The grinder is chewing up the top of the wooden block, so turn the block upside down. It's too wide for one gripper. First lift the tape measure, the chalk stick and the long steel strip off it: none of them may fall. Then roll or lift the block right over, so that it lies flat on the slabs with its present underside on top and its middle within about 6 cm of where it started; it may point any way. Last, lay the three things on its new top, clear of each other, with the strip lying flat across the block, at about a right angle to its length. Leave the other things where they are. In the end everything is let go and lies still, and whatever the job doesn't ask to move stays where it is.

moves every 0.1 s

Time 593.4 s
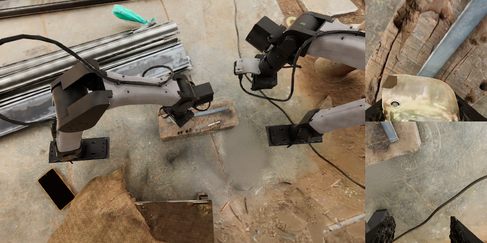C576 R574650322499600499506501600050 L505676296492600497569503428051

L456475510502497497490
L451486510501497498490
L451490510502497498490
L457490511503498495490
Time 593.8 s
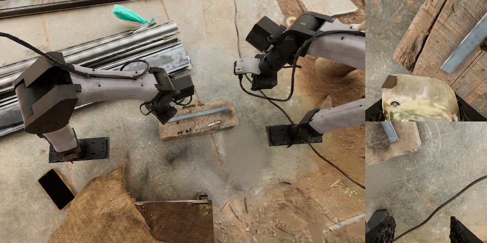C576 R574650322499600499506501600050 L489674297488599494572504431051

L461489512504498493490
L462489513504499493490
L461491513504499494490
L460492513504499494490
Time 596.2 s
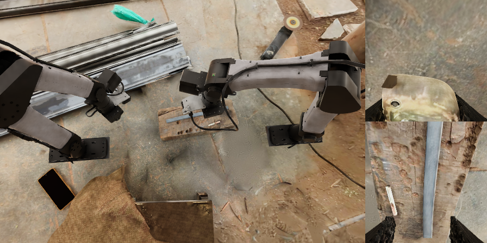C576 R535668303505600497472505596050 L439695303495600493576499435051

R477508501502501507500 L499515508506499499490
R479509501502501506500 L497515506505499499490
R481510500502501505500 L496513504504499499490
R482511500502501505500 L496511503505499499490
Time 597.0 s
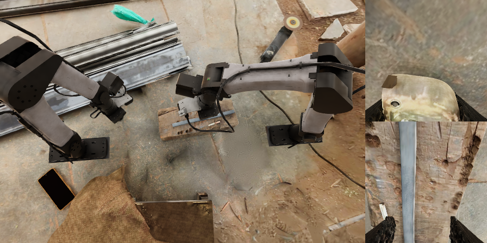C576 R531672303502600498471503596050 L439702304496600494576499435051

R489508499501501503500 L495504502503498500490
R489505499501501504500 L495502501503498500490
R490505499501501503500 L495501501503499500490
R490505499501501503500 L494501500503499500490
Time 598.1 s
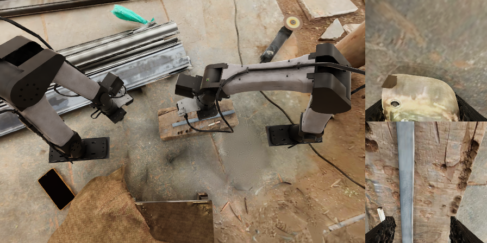C576 R530673303501600498471502596050 L439703305497600496576500435051

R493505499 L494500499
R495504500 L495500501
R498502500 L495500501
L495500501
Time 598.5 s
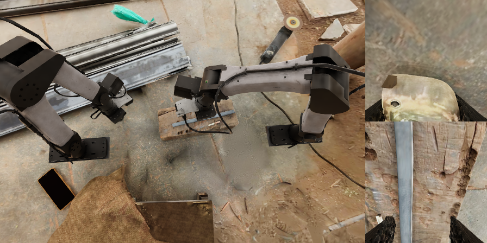C576 R528674303499600498471501596050 L439703304497600496576500435051

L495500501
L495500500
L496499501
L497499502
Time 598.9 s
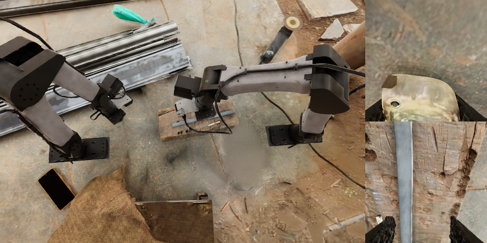C576 R528674303499600498471501596050 L439704304496600496576500435050

L498498503
L499498503
L499498503
L499498503
L499498503
L499498502
L499501502
L499504502
L499505502
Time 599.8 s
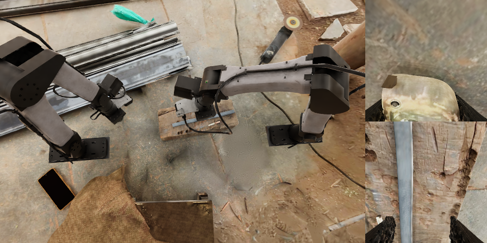C576 R528674302499600498471501596050 L439704304496600497576501435050

L499507501
L498509500
L498508500
L498508500
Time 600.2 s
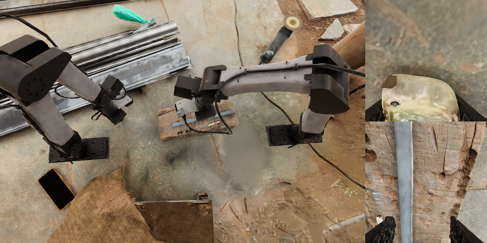C576 R528674302499600498471501596050 L439706304496600497576501435050

L499508501
L498507500
L500500500500500500490
hold
L500499500
L500498501
L500497500
L500497500
L500496500
L500496500
R502500498 L500496500
R504500496500501500500 L500496500
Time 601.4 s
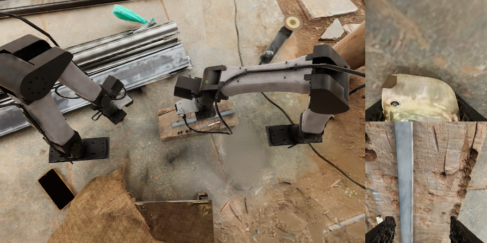C576 R529675302500600498471502596050 L439707305496600497576501435050

R504500495 L500496500
R503497494 L500496500
R502494495501502502500 L500497499
R501492495501502503500 L500498499
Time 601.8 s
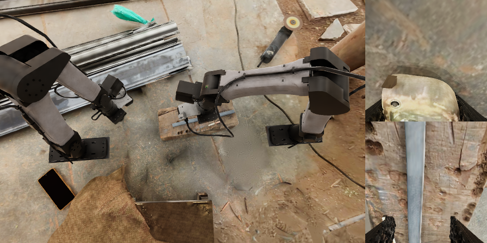C576 R532677300503600498472503596050 L439706305497600498576501435050

R501490495501502503500
R500488495501502504500
R499486496501502505500
R498486497501502506500
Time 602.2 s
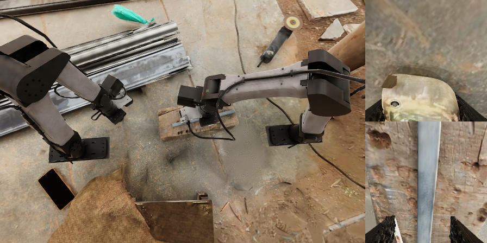C576 R534679298505600497473504596050 L439706305496600497576501435050

R496486498501502506500
R495487498501502506500
R494489499501501506500
R494491500501501506500
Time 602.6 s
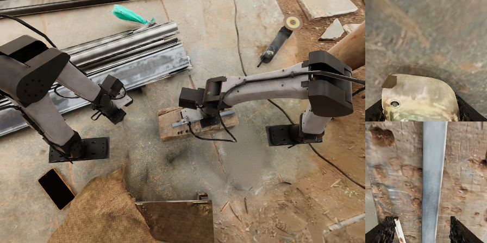C576 R535680297505600498474503597050 L439706305496600497576501435050

R493491501501501506500
R492492501501501506500
R493494501501500505500
R493494501501500505500
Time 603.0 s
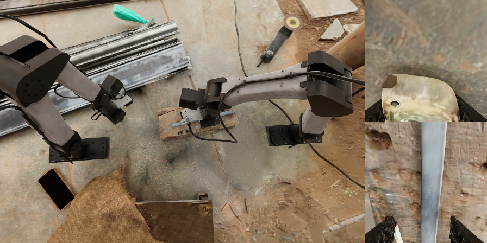C576 R534681297503600498475503597050 L439706305496600497576501435050

R494496501501500504500
R495498501501500504500
R495500501501500503500
R496501500
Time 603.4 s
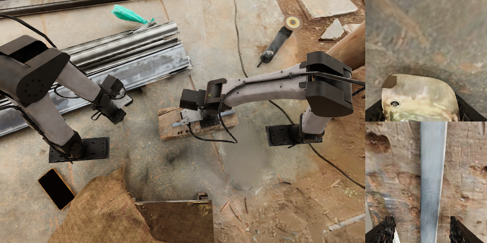C576 R534682297501600498475502597050 L439706305496600497576501435050

R496503501
R497504501
R498506501
R498508501
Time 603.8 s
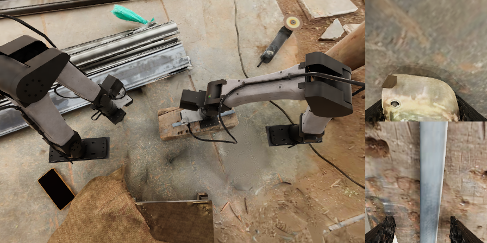C576 R533683297500600499475501597050 L439706305496600497576501435050

R498509501
R500500500
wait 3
R499503500500500501460 L500499500500500500535
R498505500500500501460 L500497500500500500535
R499505502501500500468 L500498500500500500529
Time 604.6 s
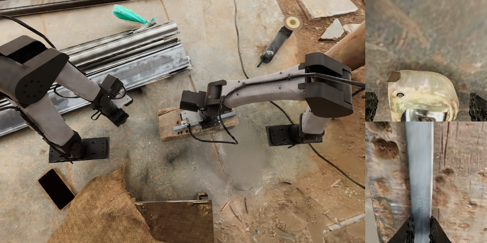C576 R533683295500600496474504597016 L439705305497600498576501435083

R499505505502500500484
R499505505502501500485 L499501498
R499505505502500500485 L499501498
R500491505502503500490 L499493498
R500477506502505500490 L499485498
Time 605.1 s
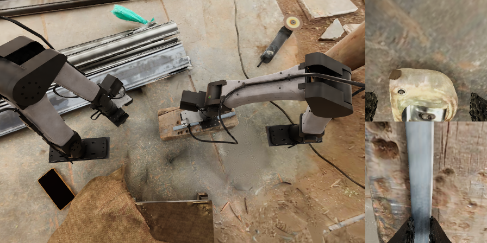C576 R533683295500600496475504597016 L439704305497600498576501435084

R510465518502512501490 L501468499500501500500
R521454531502518501490 L501455499499502500500
R528456540502520502490 L505460499497505499500
R533465544502520501490 L508472497495509499500
